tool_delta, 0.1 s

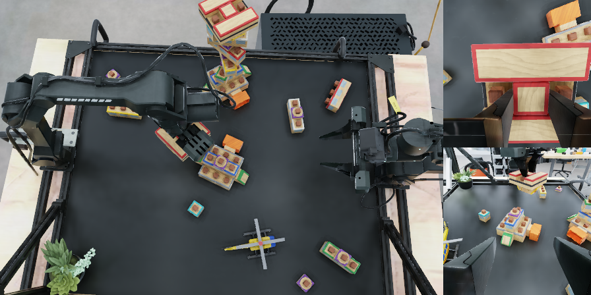R 234 758 213, -94 33 6, 6 0 100, 57. L -99 791 268, 7 100 6, 71 0 -70, 31. Camera 959, 0 96 28, 100 0 0

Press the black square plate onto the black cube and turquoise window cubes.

R500500500500500500501 L464545517501499492469
